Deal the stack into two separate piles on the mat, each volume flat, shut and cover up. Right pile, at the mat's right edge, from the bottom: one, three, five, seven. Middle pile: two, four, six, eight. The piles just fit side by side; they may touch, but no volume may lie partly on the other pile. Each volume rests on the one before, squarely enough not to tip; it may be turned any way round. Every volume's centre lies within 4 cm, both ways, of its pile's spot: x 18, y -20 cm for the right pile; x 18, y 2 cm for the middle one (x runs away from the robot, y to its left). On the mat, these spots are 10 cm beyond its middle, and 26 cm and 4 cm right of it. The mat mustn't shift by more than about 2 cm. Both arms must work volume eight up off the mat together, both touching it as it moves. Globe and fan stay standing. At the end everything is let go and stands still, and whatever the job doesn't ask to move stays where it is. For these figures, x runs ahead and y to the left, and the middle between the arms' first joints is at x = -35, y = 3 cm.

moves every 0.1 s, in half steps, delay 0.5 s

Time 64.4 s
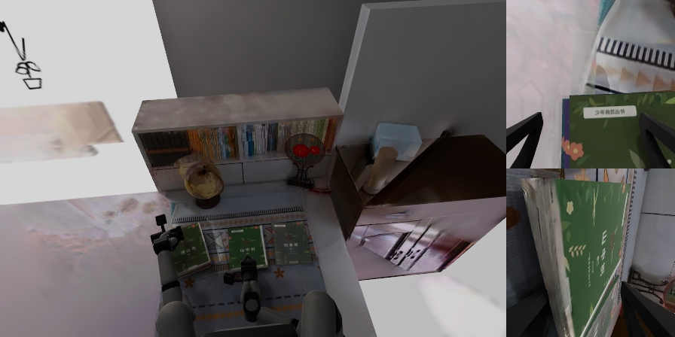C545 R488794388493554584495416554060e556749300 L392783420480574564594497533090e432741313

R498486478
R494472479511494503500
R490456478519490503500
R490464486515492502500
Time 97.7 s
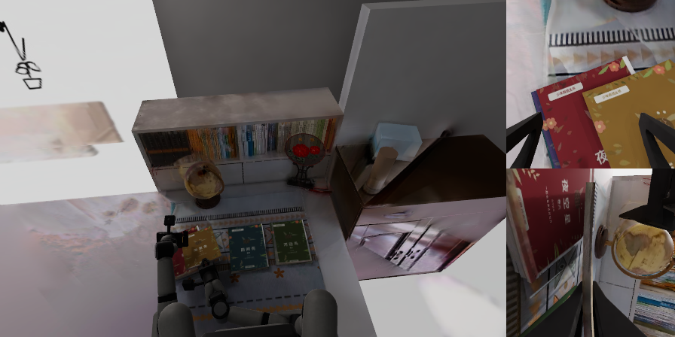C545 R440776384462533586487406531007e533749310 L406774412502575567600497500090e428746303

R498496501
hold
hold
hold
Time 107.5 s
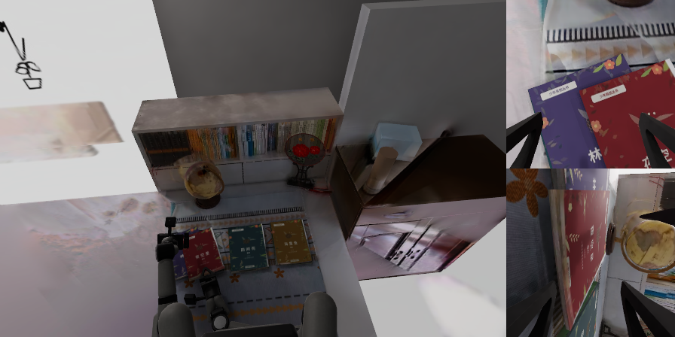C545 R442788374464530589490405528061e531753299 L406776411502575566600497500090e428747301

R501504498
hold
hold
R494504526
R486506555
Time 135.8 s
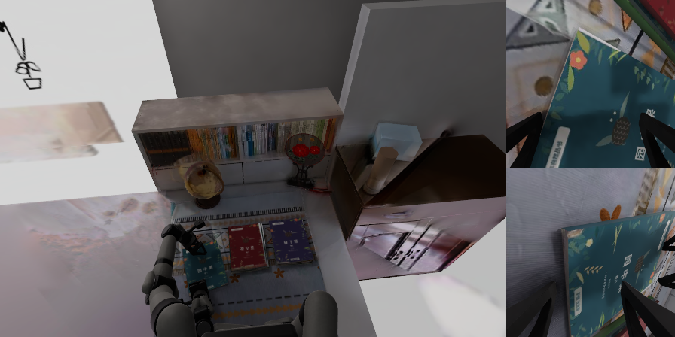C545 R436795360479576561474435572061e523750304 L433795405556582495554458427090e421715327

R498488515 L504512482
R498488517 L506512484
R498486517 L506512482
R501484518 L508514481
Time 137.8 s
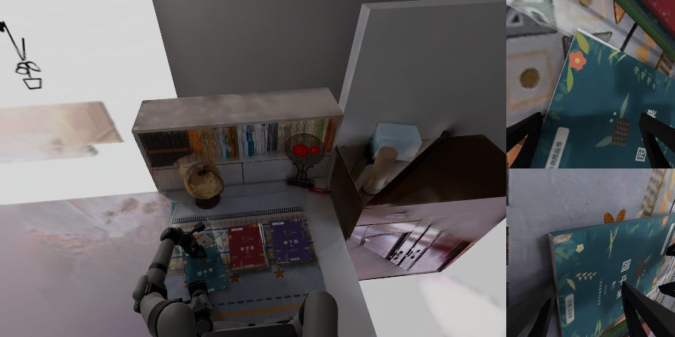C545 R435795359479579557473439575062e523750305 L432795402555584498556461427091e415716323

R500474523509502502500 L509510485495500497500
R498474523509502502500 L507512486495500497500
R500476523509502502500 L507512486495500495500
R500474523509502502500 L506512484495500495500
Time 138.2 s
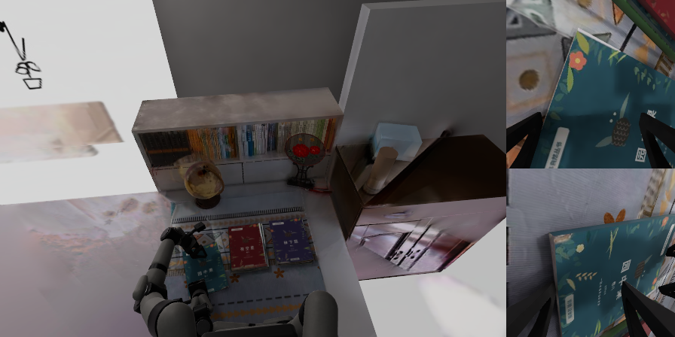C545 R435795359479579557473439575062e523750305 L433795403555584498556461426091e415716323

R500476523509502502500 L504510484493500498500
R500474523509502502500 L509508485495500497500
R500474523509502502500 L507510486495500497500
R499476521509502502500 L509510485495500497500
R499478521509502502500 L507510486495500497500
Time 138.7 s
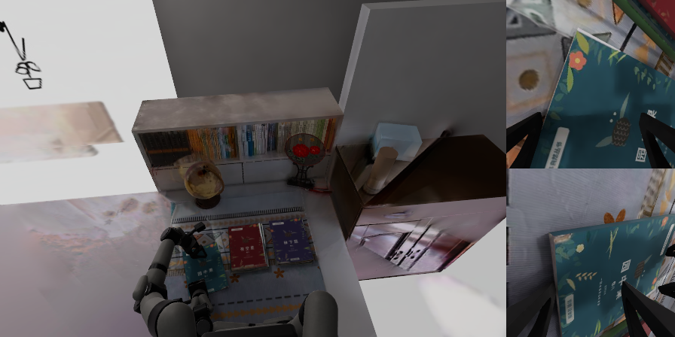C545 R435795359479579557473439575062e523750305 L432795402555584498556461426091e415716323

R499476521509502502500 L507510486495500497500
R499472521509502502500 L509510485495500497500
R499468521509502502500 L509510485495500497500
R499462521509502502500 L507510486495500497500
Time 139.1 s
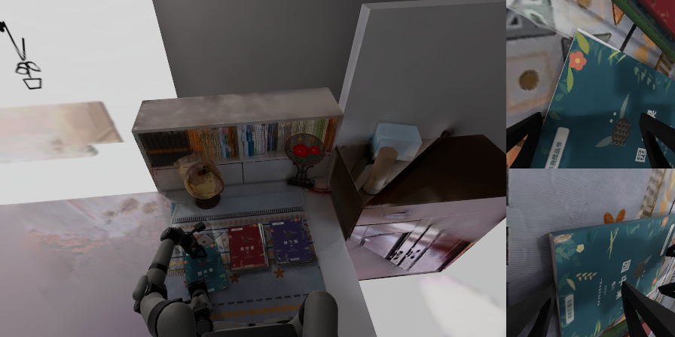C545 R435795359479579557473439575062e523750305 L433795403555584498555461426091e415716322

R498452523509502504500 L505510486495500497500
R496444524509502504500 L505510486495500497500
R496436526509502502500 L505510486495500497500
R497430530511502501500 L505510486495500497500
R495430530511502503500 L505508488495500497500
R495432530512502505500 L505508488
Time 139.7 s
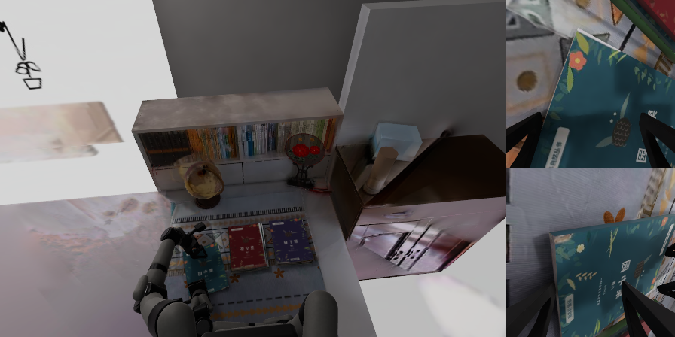C545 R435794359479580557473440575062e523749306 L433795402555584497555461426091e415716322

R500442531512500505500 L505508488
R502448532511498503500 L505508486
R513462534511496501500 L505510486
R517470535511492501500 L507510488
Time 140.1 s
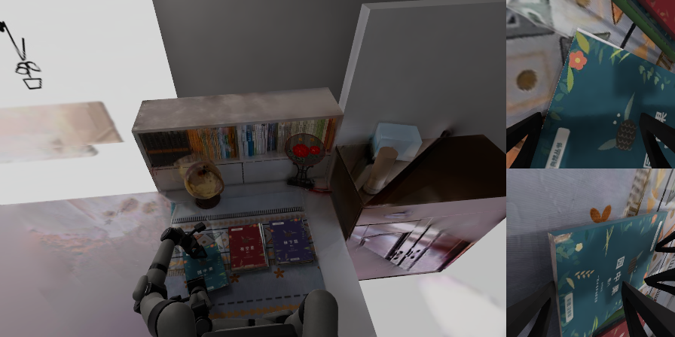C545 R435787359480580556473441576062e523747310 L433795402555584497555461426091e415716322

R524476537511490501500 L507508488495500497500
R529478540511490501500 L505508486495500497500
R534478543511488501500 L503508487
R536476544511488501500 L507508488
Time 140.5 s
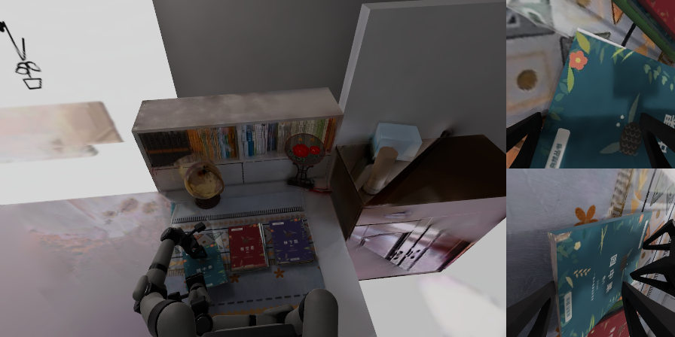C545 R435782361477580556472440575062e526746312 L433795402555584497555461426091e415716322

R536476544511488503500 L507508488
R534476545511490503500 L507508488
R532476541513492501500 L505508488
R527474539513492501500 L505510488
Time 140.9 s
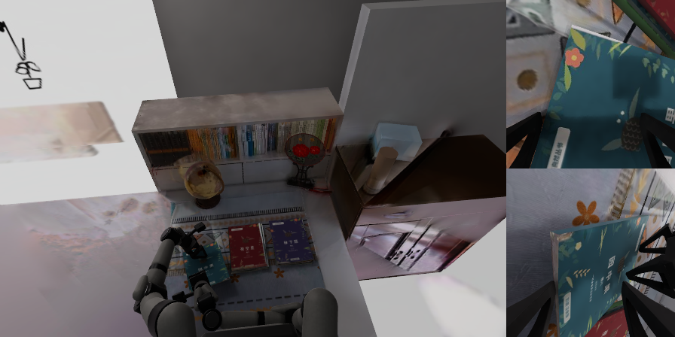C545 R439781361471580552464440572062e534745314 L433795402555584497555461426091e415716322

R521482534511494503500 L507508488
R521492532509496504500 L507508488
R516504523509500502500 L508504490
R515512517509504502500 L509500494e502490506
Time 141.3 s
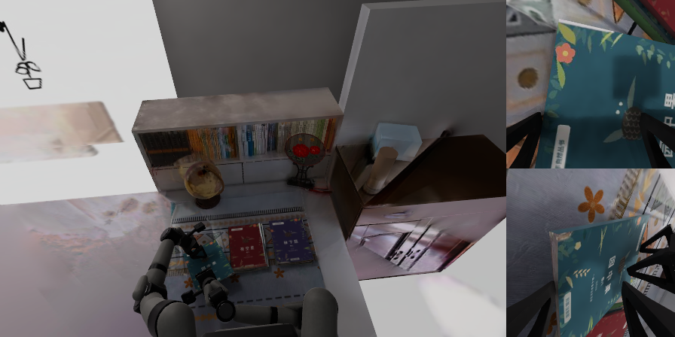C545 R444781364466580549457440567062e543744315 L432795402555584497556461427091e415716322

R511514503512504507500 L510496497e502488508
R515516496517504508500 L508492500
R519514487521504511500 L510490506
R519516477522502513500 L509488510
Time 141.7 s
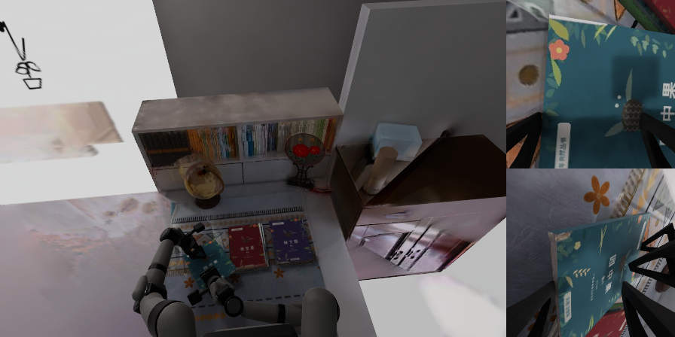C545 R448783365463579548453439564062e548743314 L432795402555584497556461427091e415716323

R524518475524502514500 L507490513499498498500
R527518476525502516500 L506490517501494498500
R528516480527500518500 L503488520502488499500
R527518485527500516500 L503488520502486499500
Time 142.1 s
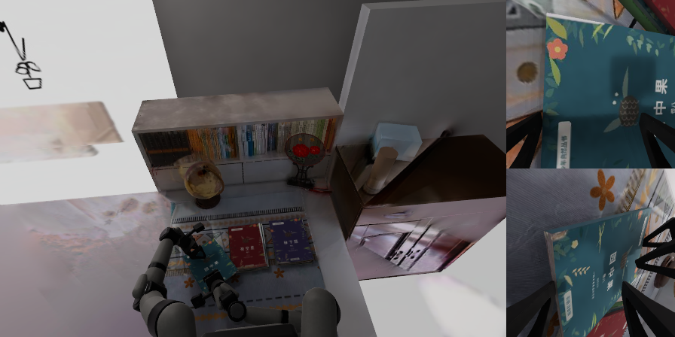C545 R449786364459572556459430559062e552745309 L432795401555583496556459428091e416714324

R523514492515500509500 L500492516502490501500
R515510494510500508500 L500492516502486499500
R514506505515500511500 L503492518502482499500
R516508504513500509500 L500494516502484499500
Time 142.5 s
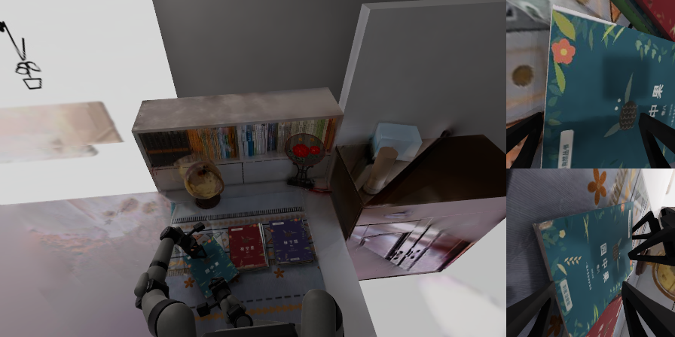C545 R453788360451553569470415544062e556748302 L433795401557582495557455431090e417714325

R514514498507500504500 L499494513504492501500
R509506502505500503500 L499494511
R508504506505500503500 L499494511
R508502506507498504500 L496494509
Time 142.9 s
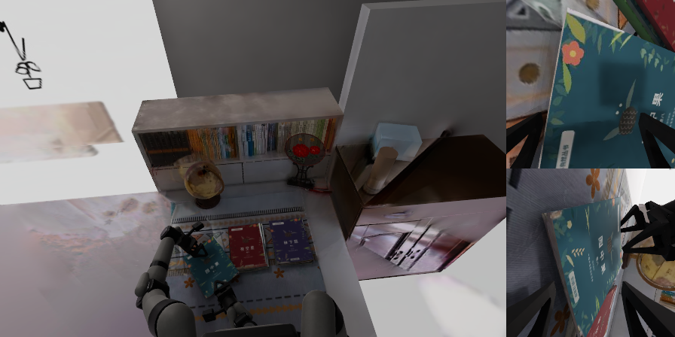C545 R456788361447539575478408532062e559749297 L433795403558581499564454438090e417714325

R509506504507498504500 L496494509
R509508502 L496494509
R506506500 L497494505
L497496505
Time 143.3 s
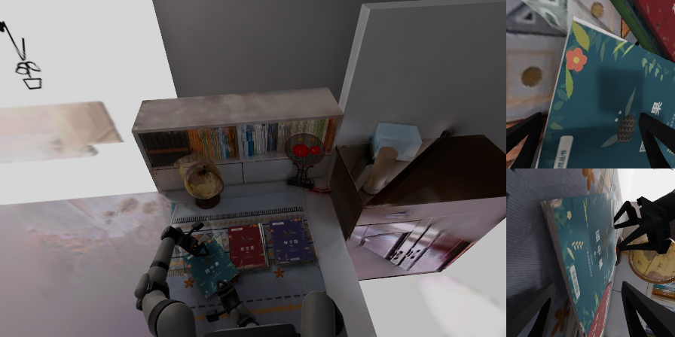C545 R458790362446534577481406528062e559749295 L434795403559581501565454440090e417715324

L499498504
hold
hold
hold
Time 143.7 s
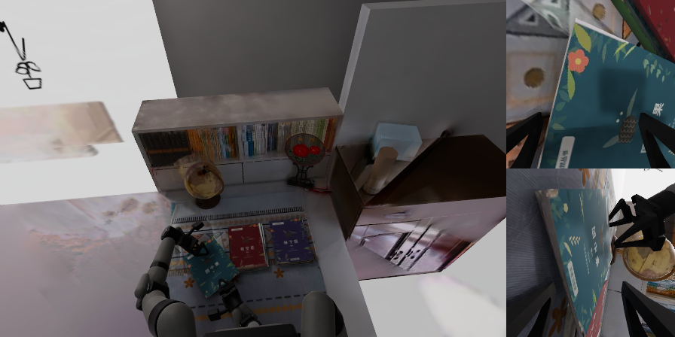C545 R459790362444530577482405525062e560749295 L434795404558581502565455440090e417715324

hold
R489498515
R477498531
R469498541
R468494544
R481490530500500500484
R491486513499500498484
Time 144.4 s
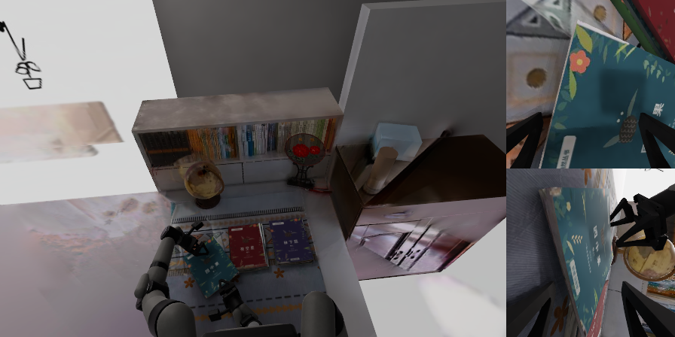C545 R459791363444531577482405525062e558749295 L434794404558581503566455440090e417715324

R497484503499500498477
R497478505500500500486
R497476503500500500478 L502498493
R496476501500500500486 L507498486
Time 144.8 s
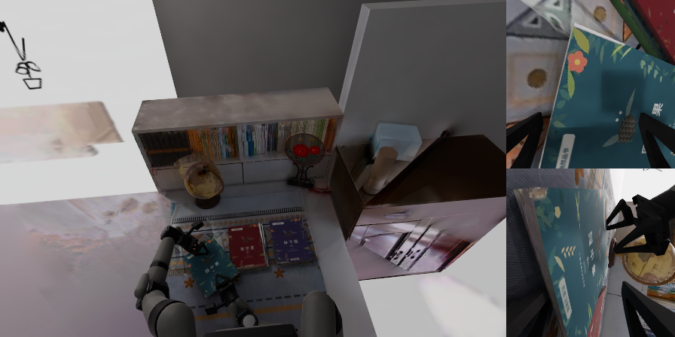C545 R454790369444529578483404524054e555750298 L434794404558581503566455440090e417715324

R496474501500500500477 L508502481
R496474501499500498486 L502512477
R496474499499498498493 L501510479
R497476497501498498494 L500504485
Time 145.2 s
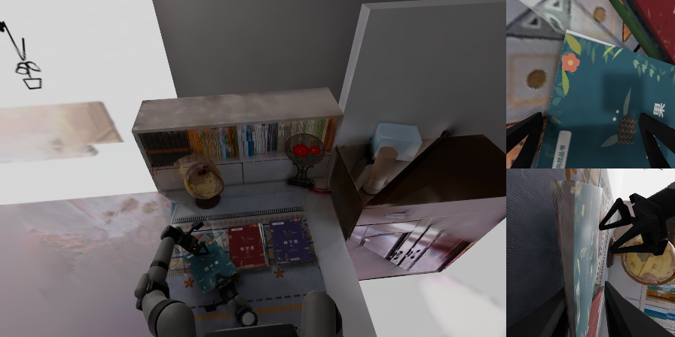C545 R455788370445531578483405525023e555750299 L434794405558581503566455439090e416715324

R498472499502500499494 L500496492
R496468499 L502492491
R495462503 L500486492
R495458503 L498484492
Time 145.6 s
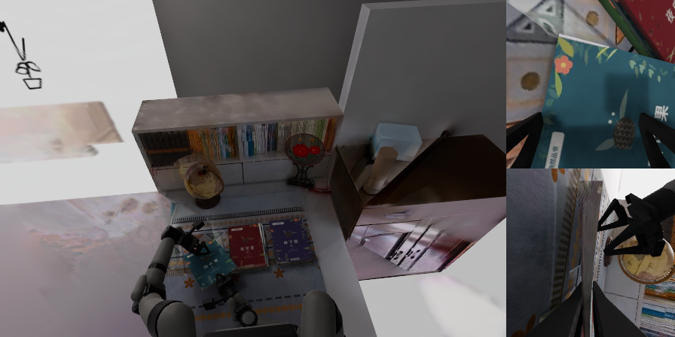C545 R454784370445531577483405526008e556749299 L435792403558581504566456439090e414716322

R495466505 L498492492
R497478503 L498498494
R497484503 L500504494
R496484501 L500504494
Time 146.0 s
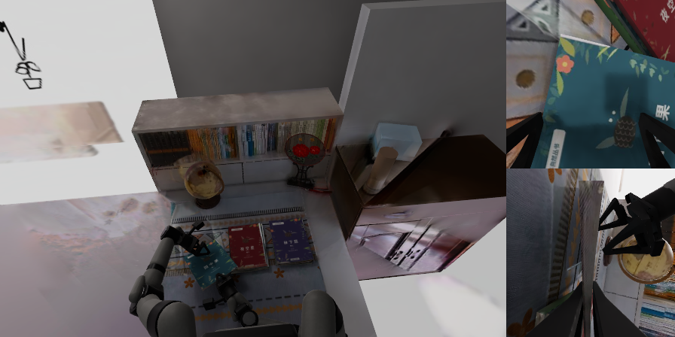C545 R455782370445532577483405527007e557748300 L436790402558581504566455439090e413715321

R494482502 L500504494
R494482502 L499502496
R495488503 L499504498
R497488503 L499504498
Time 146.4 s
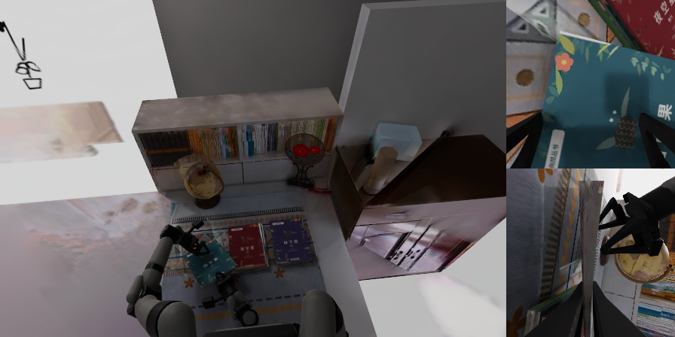C545 R455780370445532577482405527007e558748300 L435789402558581504566456439090e412715320

R497488503
R497490503
R497492503
R496492501
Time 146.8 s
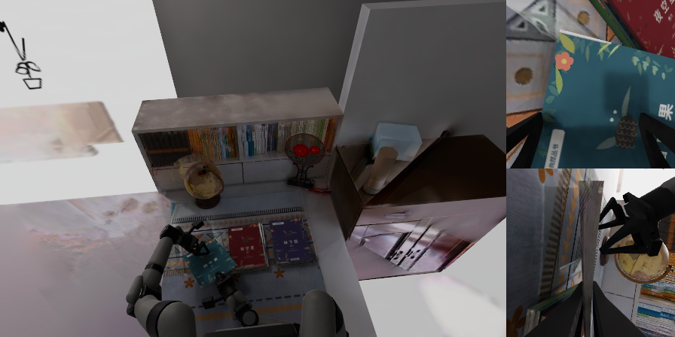C545 R455779370445532577482405527007e558748301 L435789402558581503566455439090e412715320

R498494501
R498494501
R498496501
R498496501
R498496501
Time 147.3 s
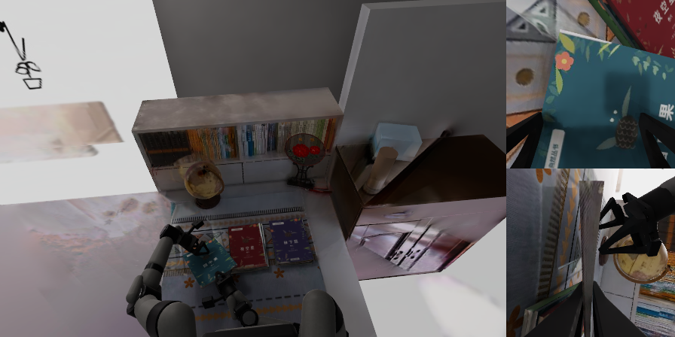C545 R454778370445532577482405526008e558748301 L435788402558581503566456439090e411714320

R498496501
R498496501
R498496501
hold
R501488498 L494472500
R504480493500502500494 L488444501
R509480494499504498494 L476430502
R514492496497506497493 L466430505
R541516514494516493493 L454440491
R565534528492524492493 L447444479
R575540534490528492493 L444454469
R579540539490530494493 L445464465
R574538537488528495493 L446470460
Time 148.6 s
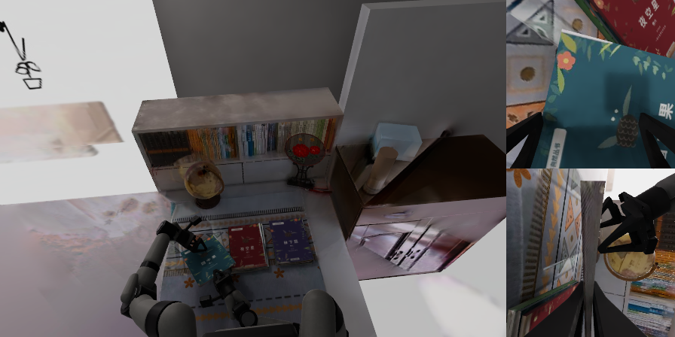C545 R454770370446527580486404523008e558747301 L432778402558581503565455439090e407710318

R548538518488516495493 L466484474
R550538518488516495493 L483490492
R563540527488522495493 L501492504
R580540539488528495493 L503492505
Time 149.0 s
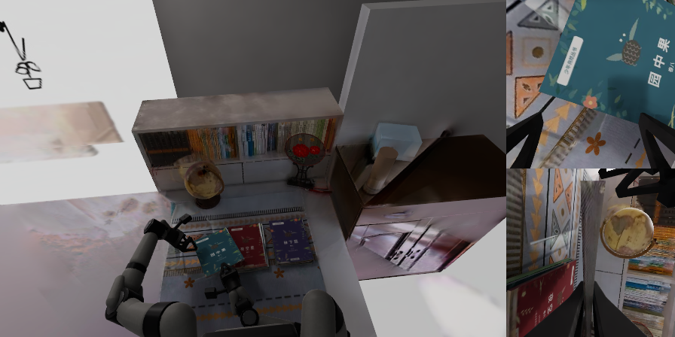C545 R465769377460526588489403524008e559747300 L423770396558582503566456439090e401704313

R551540520488518495493 L503492505
R548540516487516497493 L503492505
R560540526487522497493 L501492504
R557548520489520497493 L501494504
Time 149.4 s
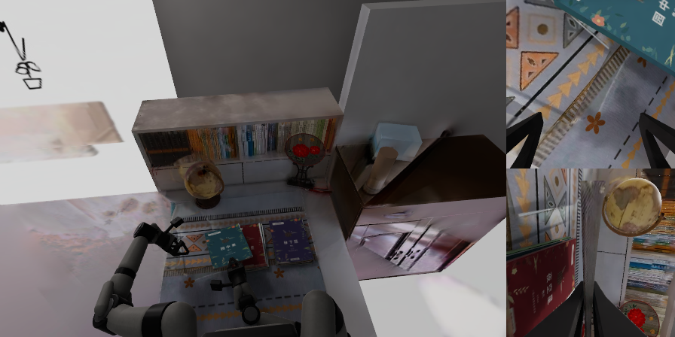C545 R474769383472526592493403525008e559748299 L417769392557582503567455441090e397702309

R530550503489510497493e500500500
R512558491489502497493e499502496
R514558490488502495493
R512552489488502495514
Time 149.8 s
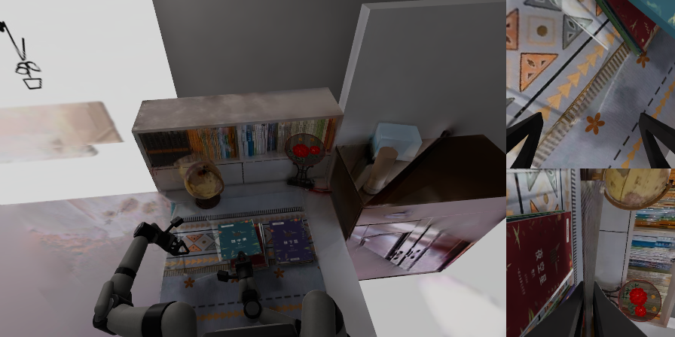C545 R484770390485527595497404526008e559749299 L418768392558582503567455440090e397702309

R512546491484502496510
R513550488478502495523
R514560482469502494515
R516564481465500493524
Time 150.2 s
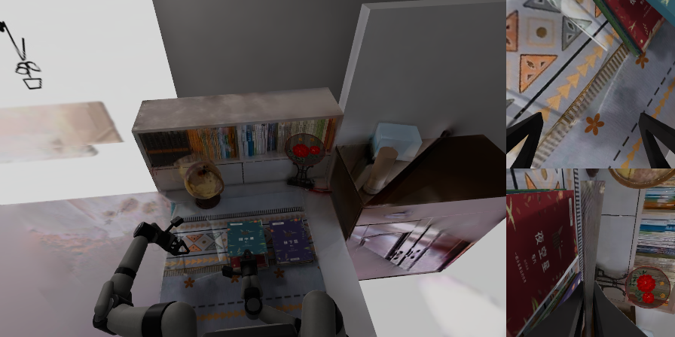C545 R487773391489528595498404528008e558749299 L418768392558582503566455440090e397702309

R512570482463500493517
R513566488463500493523
R514562490463500493516
R517548461474500494509
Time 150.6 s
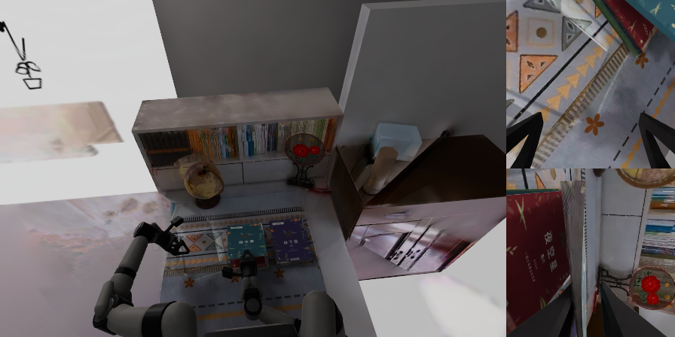C545 R487776391490534594498406534030e558749300 L418768392558582503566455440090e397702309

R521540428484502494500
R520542418486500493500
R522536432492502494500
R522520449501502496500
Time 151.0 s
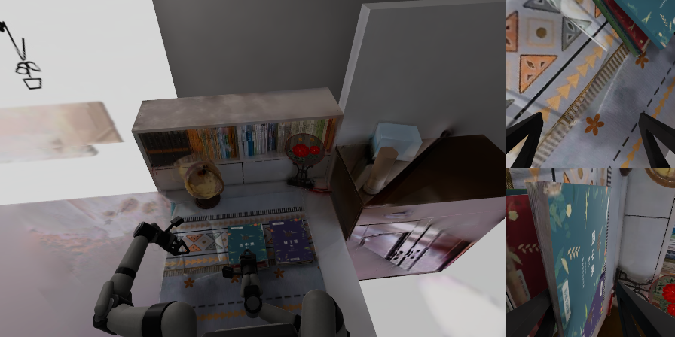C545 R487781391490549587496413549060e559747302 L418768392558582503566455440090e397702309

R517510461
R517510471490500494500
R516510481488500495500
R517512487488502495500
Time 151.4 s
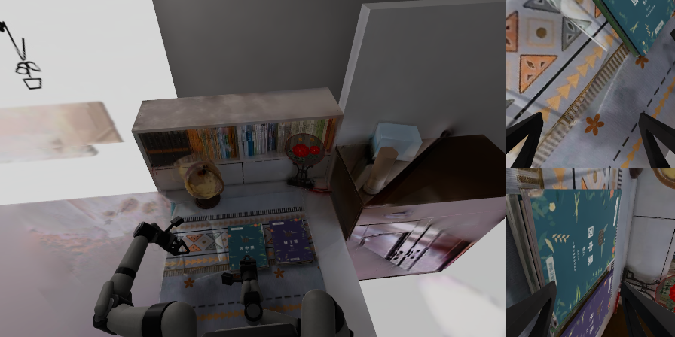C545 R488779381490549586496413549061e562746301 L418768392558582503566455440090e397702309

R516522481486502493500
R514526482486500493500
R515526486488500493500
R515530486488500493500e506502484
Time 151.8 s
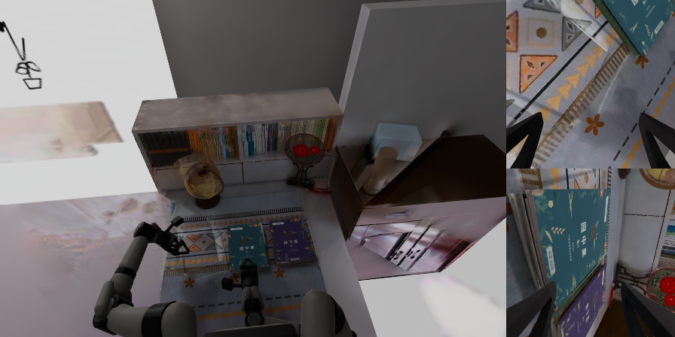C545 R488773377489545589497411545061e564745299 L418768392558582503566455440090e397702309

R514532484488500493500e505506480
R514536482486500493500
R514538484484500494500
R513536486486502493500
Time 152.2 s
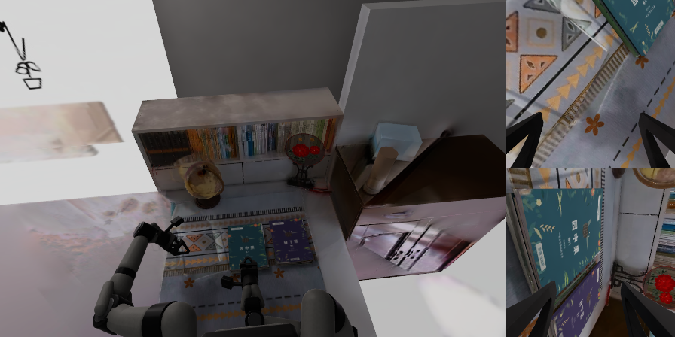C545 R488769376490545589498411545061e565744301 L418768392558582503566455440090e397702309

R513538486486500493500
R511542487486500493500e504504484
R511544487486500493500e504506482
R513544486486502495500
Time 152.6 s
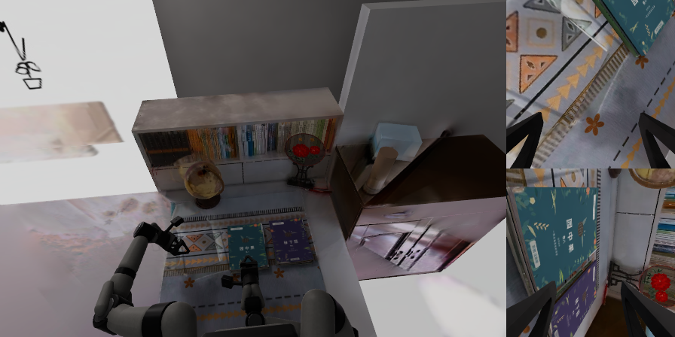C545 R488767376490545589497411545061e565744300 L418768392558582503566455440090e397702309

R511544487486500495500
R510532491491500496500
R507522494495500495500
R503514495
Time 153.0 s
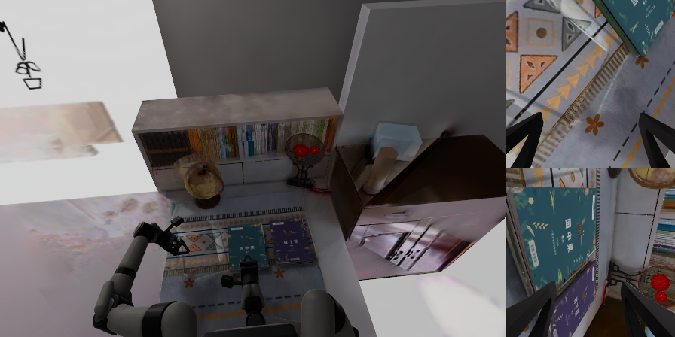C545 R488767376490545589497411545061e565744300 L418768392558582503566455440090e397702309

R501508498
hold
hold
hold
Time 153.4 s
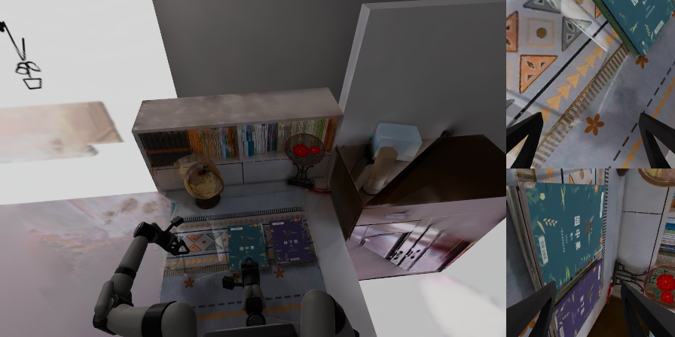C545 R490770375491549587496413549061e565744299 L418768392558582503566455440090e397702309

hold
hold
hold
hold
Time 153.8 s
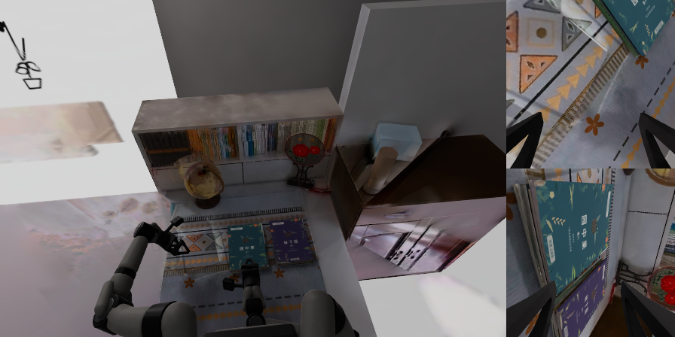C545 R490772374491550586495413550061e565744299 L418768392558582503566455440090e397702309

hold
hold
hold
hold
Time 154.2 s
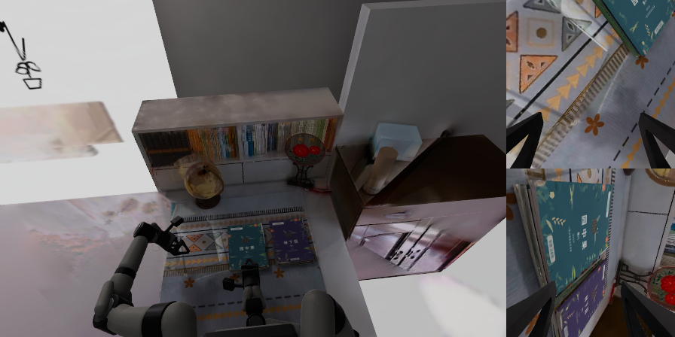C545 R490772374491550586495413550061e565744299 L418768392558582503566455440090e397702309

hold
hold
hold
hold
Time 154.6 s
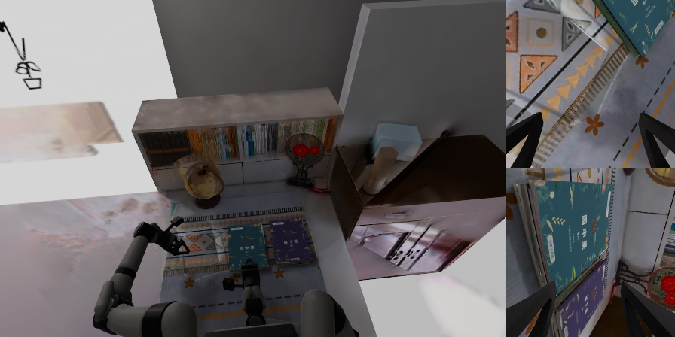C545 R490772374491550586495413550061e565744299 L418768392558582503566455440090e397702309

done
